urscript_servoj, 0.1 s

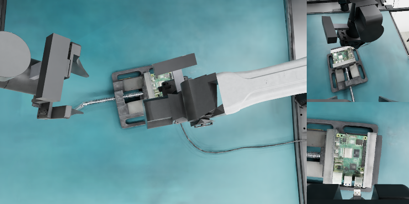R joints 3 114 94 -67 19 83, -55 -86 71, 31 10 -95, 29 -96 -1, 11. L joints -1 72 73 -41 0 0, -38 129 231, -8 -75 -65, -99 10 0, 74. Camera -152 0 766, 18 -3 -98, 0 -100 3
servoj([0.0517, 1.9941, 1.6350, -1.1637, 0.3265, 1.4495]) # right
rq_move(218) # right
servoj([-0.0135, 1.2633, 1.2656, -0.7145, -0.0038, -0.0083]) # left
rq_move(0) # left

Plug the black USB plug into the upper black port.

servoj([0.0495, 1.9871, 1.6230, -1.1516, 0.3342, 1.4459]) # right
rq_move(255) # right
